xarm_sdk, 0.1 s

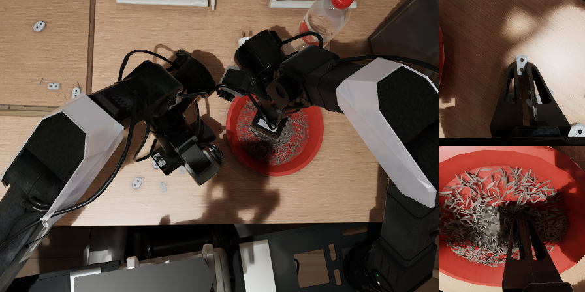R 282 -194 21, 0 1 -100, 84 -55 -1, 0. L 195 -58 18, -56 -33 -76, -49 87 -1, 8. Camera 149 -19 850, 10 -9 -99, -14 -99 8
right.set_servo_cartesian([281.7, -194.2, 20.9, -179.7, -0.3, 56.7])
right.set_gripper_position(0)
left.set_servo_cartesian([194.6, -57.7, 17.7, -179.2, -40.8, -150.9])
left.set_gripper_position(64)

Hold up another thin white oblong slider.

right.set_servo_cartesian([282.0, -194.1, 21.2, -179.7, -0.3, 56.7])
left.set_servo_cartesian([194.2, -57.6, 19.1, -179.0, -41.1, -150.9])
left.set_gripper_position(26)
